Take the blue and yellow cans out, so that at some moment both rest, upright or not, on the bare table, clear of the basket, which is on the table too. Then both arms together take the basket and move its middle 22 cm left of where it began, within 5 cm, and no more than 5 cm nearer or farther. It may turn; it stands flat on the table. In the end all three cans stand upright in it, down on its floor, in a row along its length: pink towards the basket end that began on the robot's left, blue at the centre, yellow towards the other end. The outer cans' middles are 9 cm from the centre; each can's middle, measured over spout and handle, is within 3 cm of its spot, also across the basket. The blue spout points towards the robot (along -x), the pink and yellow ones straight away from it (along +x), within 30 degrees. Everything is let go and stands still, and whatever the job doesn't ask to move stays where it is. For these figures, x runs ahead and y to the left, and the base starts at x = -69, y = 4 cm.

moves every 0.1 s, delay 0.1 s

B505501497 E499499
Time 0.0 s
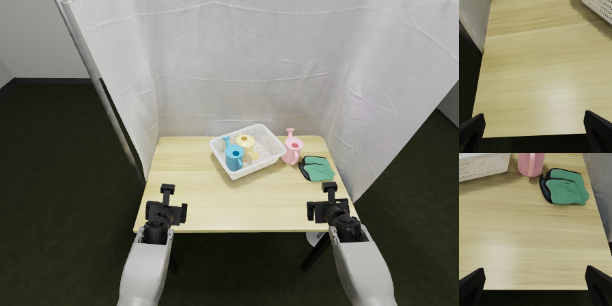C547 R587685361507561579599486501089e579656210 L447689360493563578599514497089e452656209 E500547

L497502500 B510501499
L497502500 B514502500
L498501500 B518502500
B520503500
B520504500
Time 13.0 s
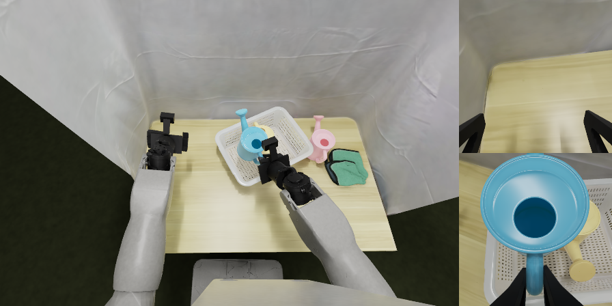C564 R526675335470563571592500538015e588646199 L445682363493562578599514497089e450649212 E500564

R501493501
R499496501
R497496500
R497496500
R497496500
R497497500
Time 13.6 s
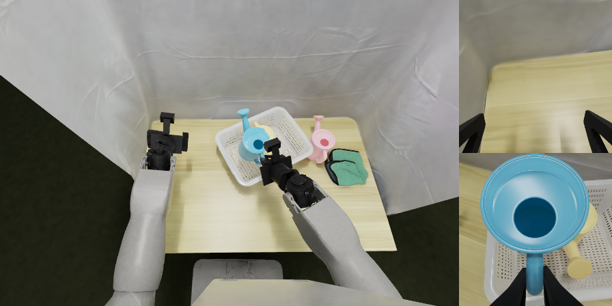C564 R527674335470562572592500539015e591645198 L445682363493562578599514497089e450649212 E500564

R498499500
hold
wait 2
R498500497499495499490
R497500495499491499490
R496500492499486498490
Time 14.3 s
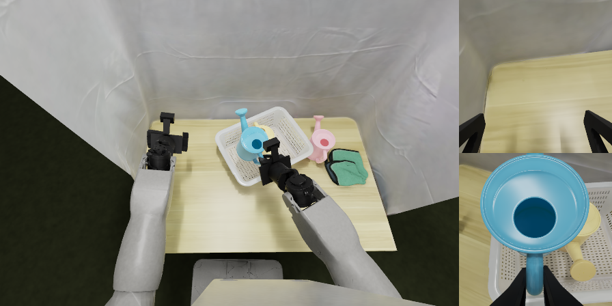C564 R524673333464562570589501545015e595644200 L445682363493562578599514497089e450649212 E500564

R500501491499484497490
R500501491498481497490
R499500492499480497490e548482530
R498500491499480497490e546480532
R501501492499480497490
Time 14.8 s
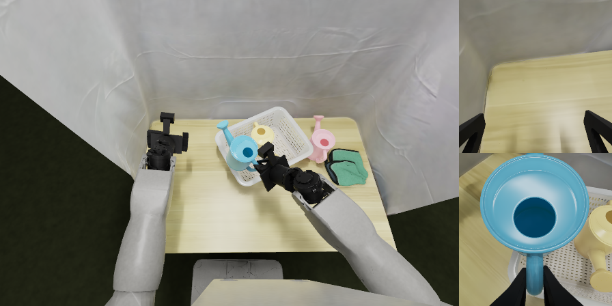C564 R520673327445565553570501572015e612639210 L445682363493562578599514497089e450649212 E500564

R502501493499481497490
R501501493500481496490
R499501492500481496490
R499501492499480497490
R499500494500481497490
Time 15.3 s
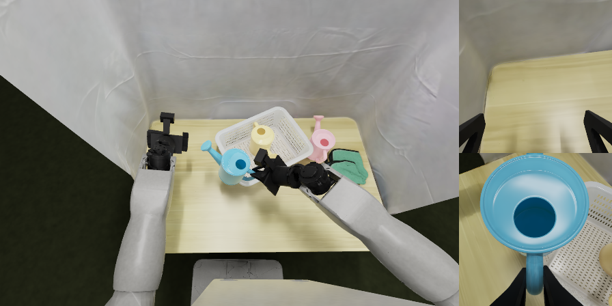C564 R516674320432568528540502592015e625631224 L445682363493562578599514497089e450649212 E500564

R499500495501481496490
R499501494501481496490
R498502493500481497490
R498506494500481497490
R498510492501481497490
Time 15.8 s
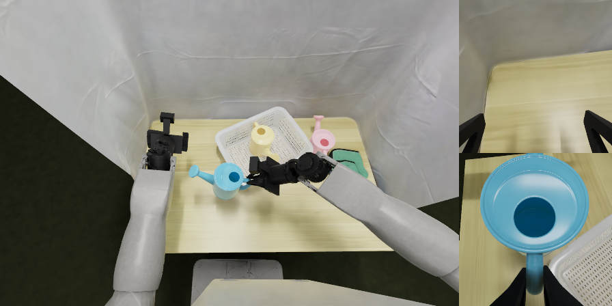C564 R513675313430571503505500600015e629625237 L445682363493562578599514497089e450649212 E500564

R496513491501481497490
R495514490500481497490
R495516491500481497490
R492516493501481498490
R492520493501481498490
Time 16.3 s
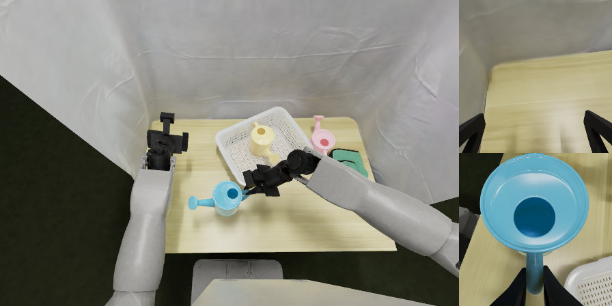C564 R512684306437575480469500595015e627623247 L445682363493562578599514497089e450649212 E500564

R493523493501481498490
R495527496501483498490
R496528497501485498490
R497526499501490498490
R498524500500494499490
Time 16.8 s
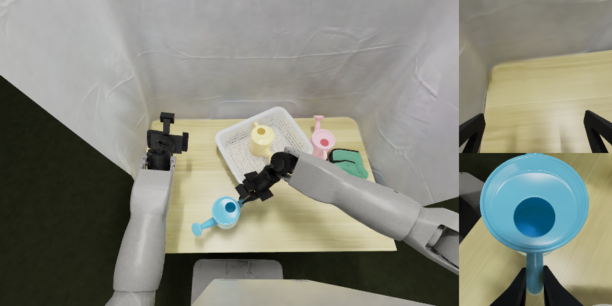C564 R509697302448577465443499582015e619625255 L445682363493562578599514497089e450649212 E500564

R500521501
R501519501
R501513500
R499508500
R500504499500500500526
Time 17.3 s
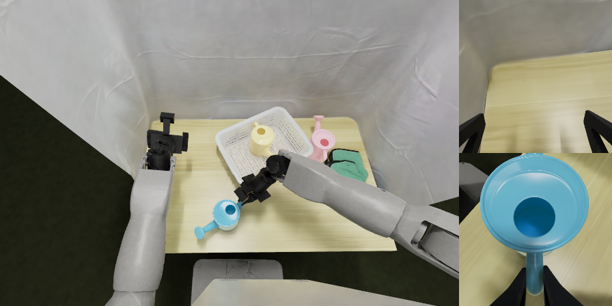C564 R510704303449578463441499581015e616627256 L445682363493562578599514497089e450649212 E500564

R500502500500500500526
R501500500499501500522
R502498500
R504488501500500499500
R507479503501498498500
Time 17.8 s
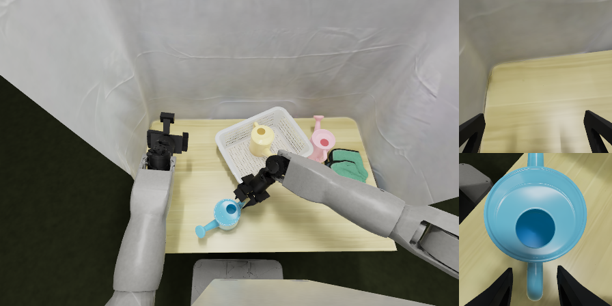C564 R508702302448577463440499580039e616626257 L445682363493562578599514497089e450649212 E500564

R511468506503495496500
R518463514505493494500
R518465516506490494500
R516471515506490494500
R512482510504493495500
